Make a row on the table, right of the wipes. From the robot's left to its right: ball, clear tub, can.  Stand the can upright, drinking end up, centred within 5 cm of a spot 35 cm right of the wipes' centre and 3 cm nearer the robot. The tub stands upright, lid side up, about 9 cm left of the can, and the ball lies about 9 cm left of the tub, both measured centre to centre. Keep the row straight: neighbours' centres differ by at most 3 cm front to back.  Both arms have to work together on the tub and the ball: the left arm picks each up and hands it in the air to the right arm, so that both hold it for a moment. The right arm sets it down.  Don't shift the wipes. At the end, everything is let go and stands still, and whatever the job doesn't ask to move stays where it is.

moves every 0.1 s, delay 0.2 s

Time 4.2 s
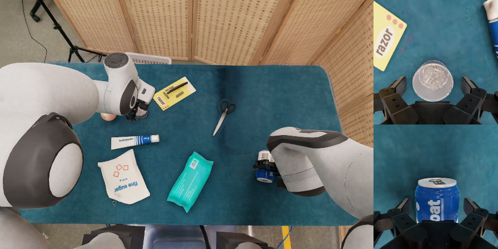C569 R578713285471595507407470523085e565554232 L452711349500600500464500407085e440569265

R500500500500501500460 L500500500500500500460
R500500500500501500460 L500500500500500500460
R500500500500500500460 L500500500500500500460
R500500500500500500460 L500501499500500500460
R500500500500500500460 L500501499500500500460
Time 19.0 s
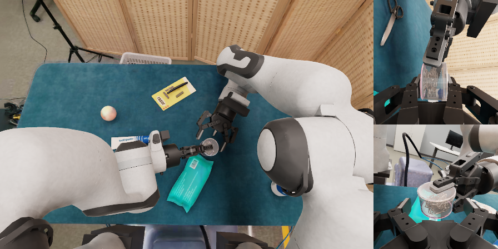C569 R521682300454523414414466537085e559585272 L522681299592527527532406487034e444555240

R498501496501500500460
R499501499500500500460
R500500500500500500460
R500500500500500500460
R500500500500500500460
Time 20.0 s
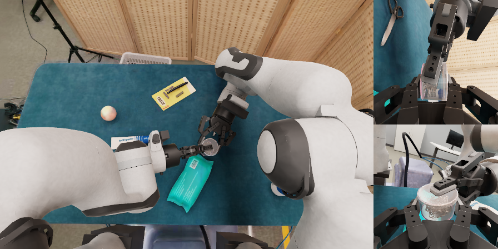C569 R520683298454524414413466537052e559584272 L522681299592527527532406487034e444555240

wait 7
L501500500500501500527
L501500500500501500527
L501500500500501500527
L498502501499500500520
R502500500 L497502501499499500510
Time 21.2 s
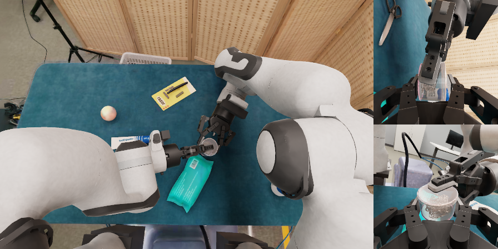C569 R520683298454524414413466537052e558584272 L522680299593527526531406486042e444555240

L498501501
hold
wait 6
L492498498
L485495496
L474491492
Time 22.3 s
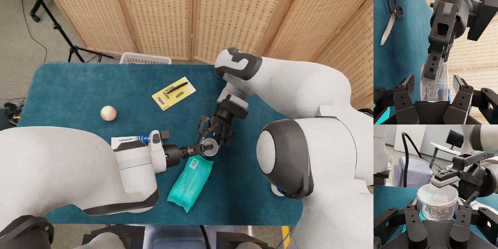C569 R520683298454524414413466537052e558584272 L522681299592527527531406487061e444555239

L468489491500501501500
R508502496500498498490 L459492498498506506500
R515504491501496496490 L453495506496511510500
R525506485501492494490 L450499520496515515507
R530507481500490493490 L453502524496517518507
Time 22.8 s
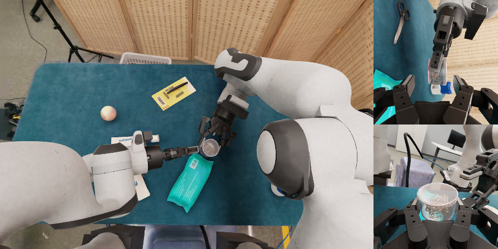C569 R522683297457525413412468535052e558584271 L506678297592533522536408487061e438552232

R537510476500487492490 L456504526496518520509
R542511473500485491490 L456504525498519519500
R546511471500484490490 L454506524500519519509
R546511471499484490490 L453505525500518519500
R547512471498483491490 L455503525502518519506
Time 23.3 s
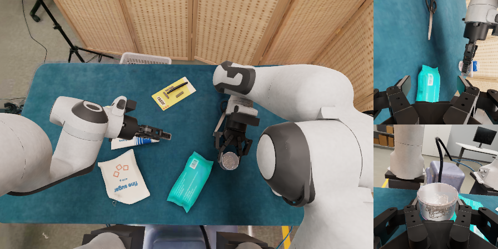C569 R541688285481530406403481514052e557581269 L481679309578562493559423474073e434552233

R547512471498483492490 L455504525504518518500
R543519473499484492490 L455507524505518518505
R541525475499485493490 L455508525506518518500
R526535484498490496490 L455509526508518517500
R512541493499496498490 L455511526510518516500
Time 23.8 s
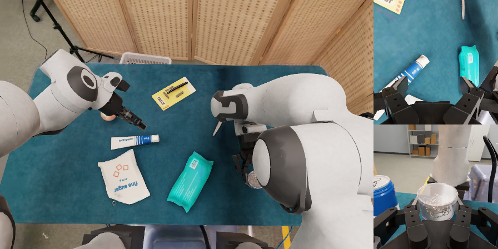C569 R565695271515527405401497484052e555579268 L457682321548585477567448448082e432555242

R503534502 L455513525511518515500
R502523502 L457514525512518514500
R500512502 L459513524512517512500
R500510502 L460514523512517511500
R500508501 L467512519510514509500
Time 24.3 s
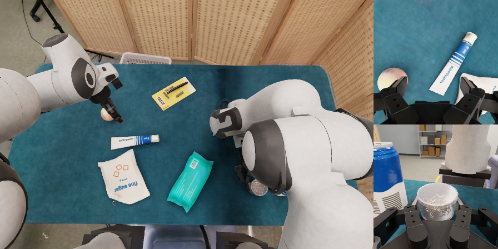C569 R570711267522526406403499477052e554588274 L434688335516597484555478419083e432557248

R500506501 L473510516509511507500
R500502501 L482506512507508505500
L486504509506506504500
L494501504503503502500
L498500502
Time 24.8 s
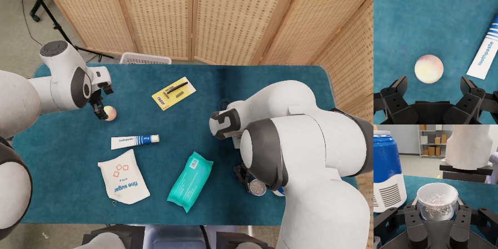C569 R570714267522526406403499477052e553590276 L420694343501600498538498407083e431559251

hold
L500499502
L500499502
L500499502
L500499502
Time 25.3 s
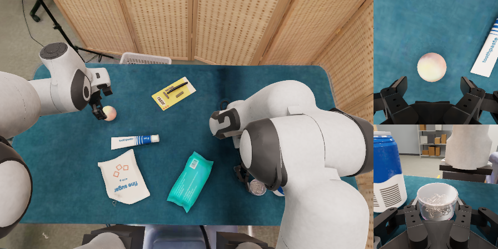C569 R570714268522526406403500477052e553590276 L419694343500600500536500407083e430559252

L500499502
hold
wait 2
R500502500500500500520 L501506502
R500503500500500500520 L503512503
R500500500500500500520 L503522504
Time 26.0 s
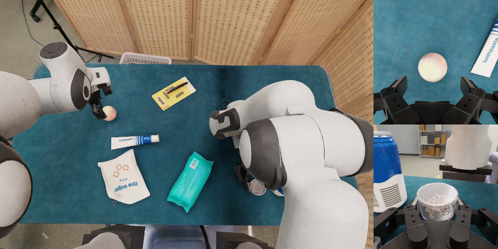C569 R570714268522526406403500477052e553590276 L419694343500600500536500407083e430560253

R500497500500500500513 L502527503
R498489508500500500505 L500528502
R496482516 L500526501
R495480521 L500516501
R496483517 L500508501
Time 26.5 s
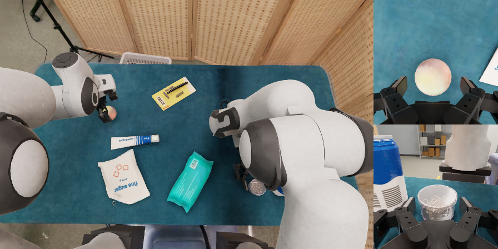C569 R570712269522525406403500478072e553590275 L419706344500600500536500407083e431564260

R498489511 L500503501
R498491509 L500504500
R499494506 L501504500
R499495505
R499496504
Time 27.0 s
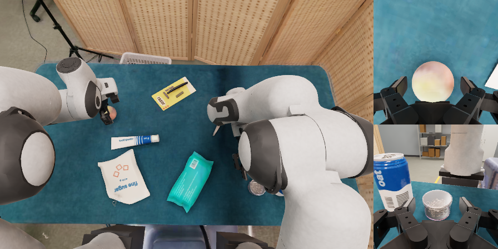C569 R568705277522525406403500478072e552589274 L419711344500600500536500407083e431567263

R499495506
R499494506
R499495504
R499495504
R499497503
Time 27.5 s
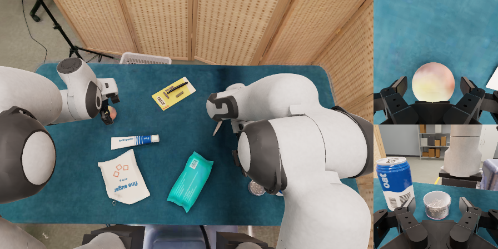C569 R567702280522525406403500478072e552588274 L419711345500600500536500407083e431567263

R500498502 L500500500500501500460
L500500500500501500460
L500500500500500500460
L500500500500500500460
L500500500500500500460
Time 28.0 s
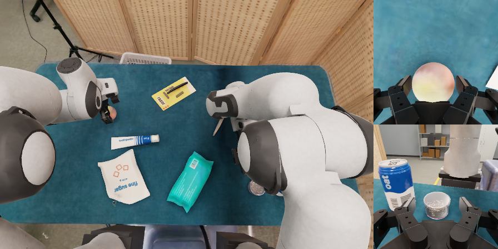C569 R567701281522525406403500478072e552588274 L419711345500600500535500407070e431567263

L500501500500500500460
L500500500500500500460
hold
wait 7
R500500500500500500513 L500492500
R500500500500500500513 L499484500
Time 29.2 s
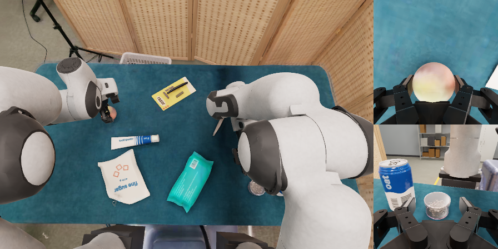C569 R567701281522525406403500478072e552588274 L419711345500600500536500407060e431566262

R500500500500500500510 L501471498
L501466497
R500500500 L514464489501503501490
R500500500 L525466483502505501490
L539480473503507502490
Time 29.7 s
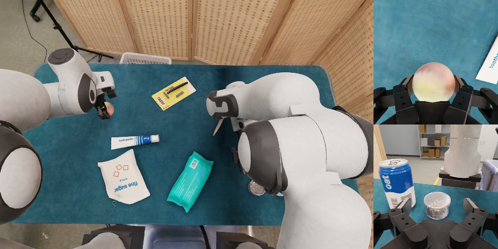C569 R567701281522526406403500478085e552588274 L421698344501600501534500406060e431561255

L542493470503508502490
L544503469504508502490
L544503470505508501490
L543500470505509501490
L543501470504509501490
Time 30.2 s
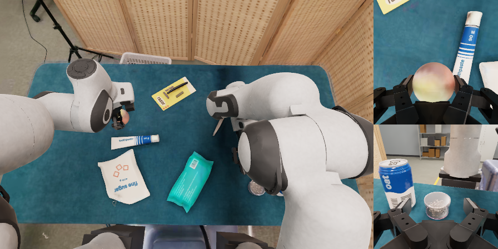C569 R567701281522526406403500478085e552588274 L442691330499600506520506402060e435554239

L544501471504508500490
L545501471504508500490
L544501470504509500490
L544501471504509500490
R494498502500503500500 L544501472504508500490
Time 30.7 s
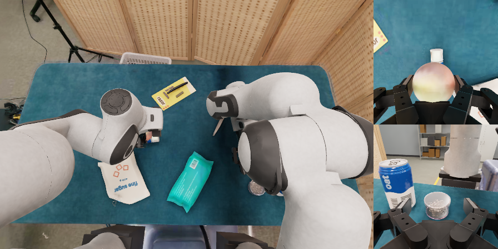C569 R567701281522526406403500478085e552588274 L465692315500599513503513401060e438551229

R488495504501506500500 L545501471504508500490
R480490508501510500500 L545501470505509500490
R476487510501512500500 L545501471505509499490
R469485512501515500500 L544502471504508499490
R465484514502517500500 L545501471504508499490
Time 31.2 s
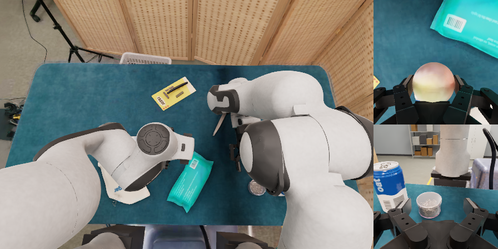C569 R562699283512527405401500487085e553587273 L489692299503598520486520403060e441551224

R462481515502519500500 L544502472504508499490
R461481515502519500500 L543502474503508499490
R460484511501518500500 L536502479502507499490
R458486509501517500500 L531501482502505499490
R460492501501512500500 L522501487502504500490
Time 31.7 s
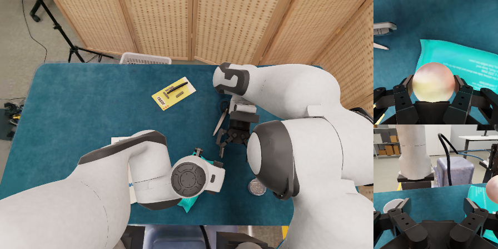C569 R543690290481531407402500520085e554584271 L512693284508596525471527408060e445551223

R465497497501508500500 L518501490502503500490
R474502492500504499500 L510501496
R482504493 L503501499
R493502497
R497500500
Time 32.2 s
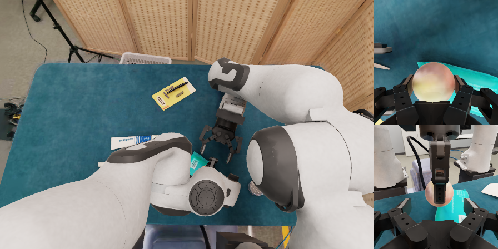C569 R526687290467532411406500535085e553579268 L521693278510596528466529411060e448552225

hold
hold
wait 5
R497503493
R494506485
R492509480
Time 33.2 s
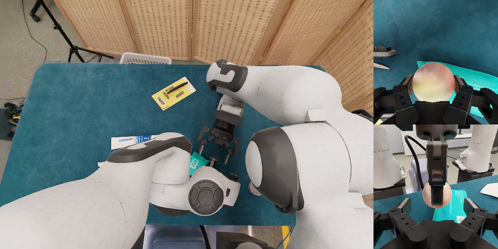C569 R525688288466532412407500536085e552579267 L520693278510596527466529411060e448552226

R493508483
R495505488
R496504490
R497504492
R497503493
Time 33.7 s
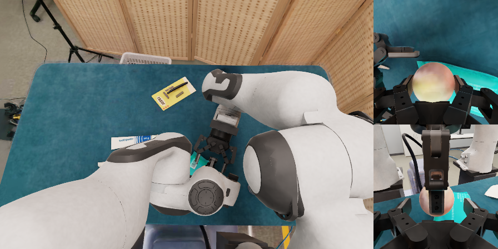C569 R522691281466532411407501536085e550577266 L521693278510596527466529411060e448552226

R497503494e492498497
R497503493e492497496
R497503492
R498502494
R500501497501500501460
